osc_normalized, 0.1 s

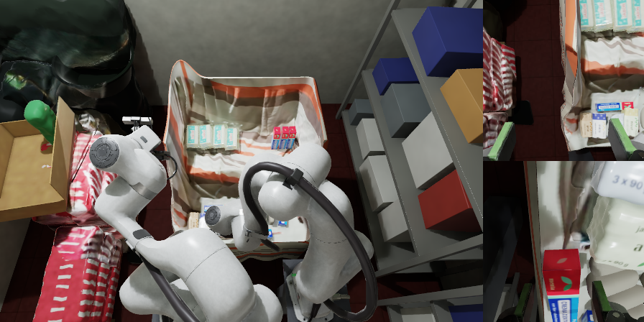R 198 -5 -58, 3 -35 -93, 100 10 -1, 62. L 350 316 392, 47 0 -88, -1 -100 0, 91. Camera -135 39 1240, 48 -3 -88, -3 -100 1

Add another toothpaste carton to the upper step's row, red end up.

[0.002, -0.012, -0.031, 0.000, 0.000, 0.000, -0.36, 0.000, 0.000, 0.000, 0.000, 0.000, 0.000, -1.00]
